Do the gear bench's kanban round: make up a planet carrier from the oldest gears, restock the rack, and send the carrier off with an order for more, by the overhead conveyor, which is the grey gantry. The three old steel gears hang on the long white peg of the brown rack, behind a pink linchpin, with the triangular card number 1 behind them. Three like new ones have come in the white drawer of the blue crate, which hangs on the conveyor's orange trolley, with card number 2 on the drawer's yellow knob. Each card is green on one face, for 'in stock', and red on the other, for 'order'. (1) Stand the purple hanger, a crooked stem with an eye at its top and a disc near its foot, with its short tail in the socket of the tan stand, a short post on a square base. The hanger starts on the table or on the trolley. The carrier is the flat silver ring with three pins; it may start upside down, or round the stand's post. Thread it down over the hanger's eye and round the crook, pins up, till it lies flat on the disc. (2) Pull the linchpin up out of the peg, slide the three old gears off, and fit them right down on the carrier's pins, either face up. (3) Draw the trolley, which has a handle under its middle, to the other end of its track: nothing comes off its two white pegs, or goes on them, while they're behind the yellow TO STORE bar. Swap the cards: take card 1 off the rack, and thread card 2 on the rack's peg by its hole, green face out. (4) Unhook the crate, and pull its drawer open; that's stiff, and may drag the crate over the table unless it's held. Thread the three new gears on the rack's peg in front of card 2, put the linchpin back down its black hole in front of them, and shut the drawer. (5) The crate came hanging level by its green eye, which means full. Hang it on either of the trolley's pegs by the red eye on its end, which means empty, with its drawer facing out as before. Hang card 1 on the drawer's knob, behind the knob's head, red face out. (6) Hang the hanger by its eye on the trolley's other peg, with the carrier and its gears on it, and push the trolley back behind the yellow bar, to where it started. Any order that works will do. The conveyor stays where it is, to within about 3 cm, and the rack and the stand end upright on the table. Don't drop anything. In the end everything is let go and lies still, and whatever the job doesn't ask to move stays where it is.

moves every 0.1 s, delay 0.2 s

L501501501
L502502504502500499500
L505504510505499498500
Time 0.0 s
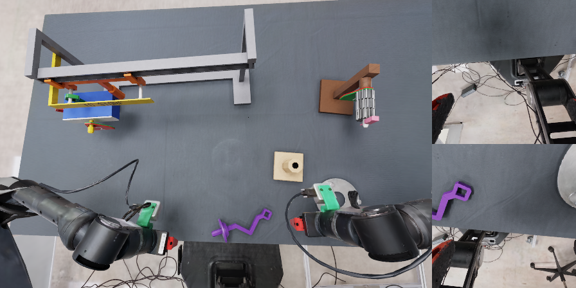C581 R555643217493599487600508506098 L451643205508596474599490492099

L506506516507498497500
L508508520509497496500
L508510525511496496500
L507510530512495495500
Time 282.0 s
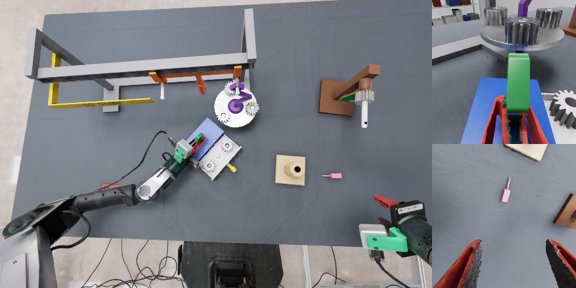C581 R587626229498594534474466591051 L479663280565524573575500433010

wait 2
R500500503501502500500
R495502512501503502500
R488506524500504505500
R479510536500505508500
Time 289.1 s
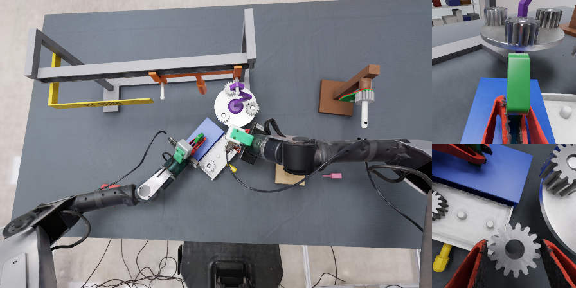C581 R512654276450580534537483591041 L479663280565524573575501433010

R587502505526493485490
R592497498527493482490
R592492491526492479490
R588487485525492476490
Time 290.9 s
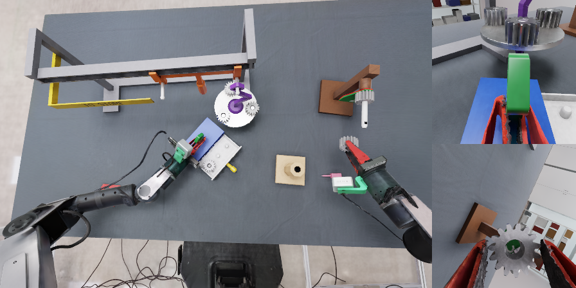C581 R579636267474552581460418540041 L479663280565524573575501433010

R506499504504497494490
R517497511513490482490
R528498514519485473490
R529503509515489476490
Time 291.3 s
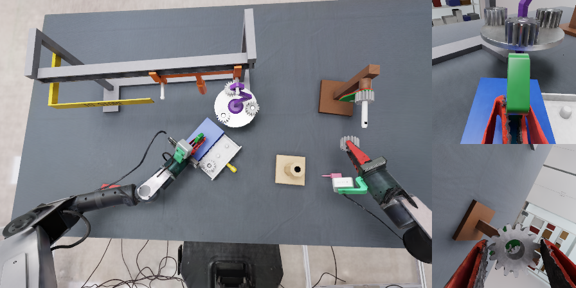C581 R580634269473547584448420529041 L479663280565524573575501433010

R518506502505496488490
R506504499
hold
hold
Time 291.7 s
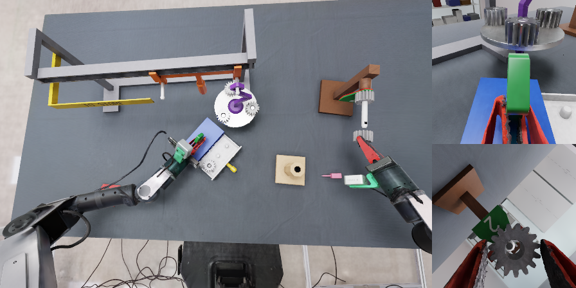C581 R588635271474542587429430513041 L479663280565524573575501433010

hold
hold
hold
hold
R501500503
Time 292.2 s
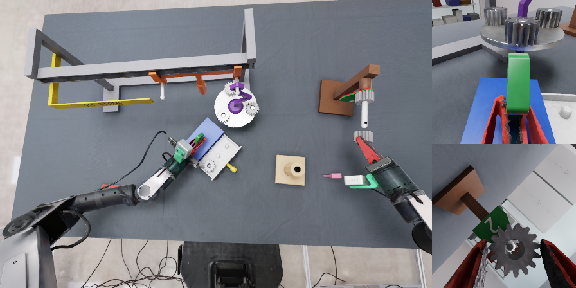C581 R588635271474542587430430513041 L479663280565524573575501433010

R503498507
R503497510
R501496508
R499497504
R498498502
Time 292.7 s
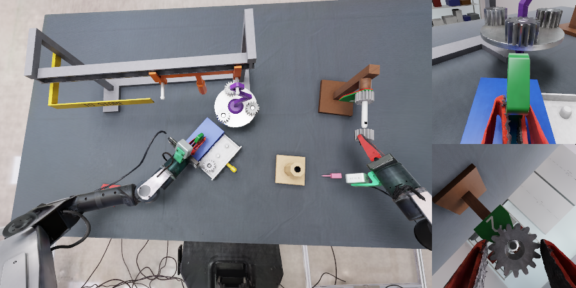C581 R590635273475543587429431514041 L479663280565524573575501433010

R498498502
R498498502
R498499502
R498499501
hold
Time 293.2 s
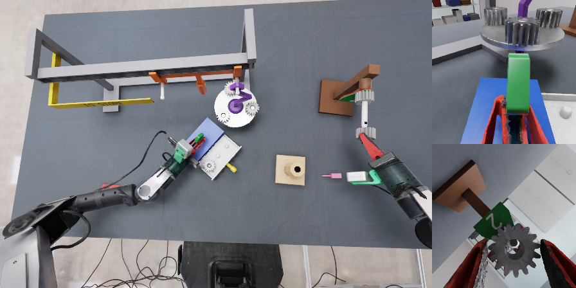C581 R590635273475543587429431514041 L479663280565524573575501433010

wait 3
R500500501
R499501501
R499501502
R500501502
R501500503
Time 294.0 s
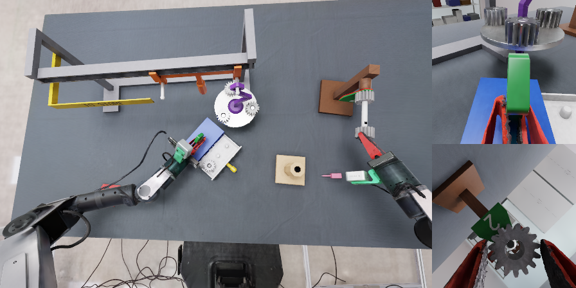C581 R589634274474542587430430513041 L479663280565524573575501433010

R501500503
R501500503
R500500503
R501500503
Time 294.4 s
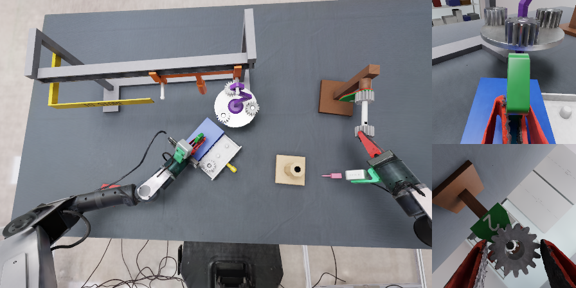C581 R589634275474542587430430513041 L479663280565524573575501433010

R501500503
R500500503
R500500503
R500500503
